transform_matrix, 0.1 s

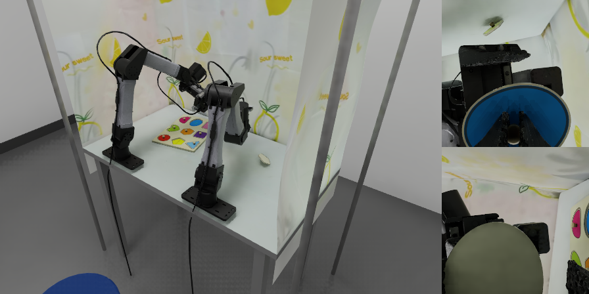R 379 -2 167, 42 91 3, 9 -1 -100, 80. L 373 15 175, 9 -91 -41, 97 -1 23, 10. Camera -633 -763 787, 67 51 -54, 60 -80 0
right matrix: 0.905 0.091 0.416 0.379 -0.418 -0.005 0.909 -0.002 0.085 -0.996 0.033 0.167; gripper: 0.080
left matrix: 0.212 0.973 0.086 0.373 0.422 -0.012 -0.907 0.015 -0.882 0.229 -0.413 0.175; gripper: 0.010

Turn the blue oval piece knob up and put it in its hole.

right matrix: 0.904 0.097 0.416 0.377 -0.417 -0.003 0.909 -0.007 0.090 -0.995 0.038 0.169
left matrix: 0.212 0.974 0.085 0.376 0.421 -0.013 -0.907 0.023 -0.882 0.228 -0.413 0.171; gripper: 0.000
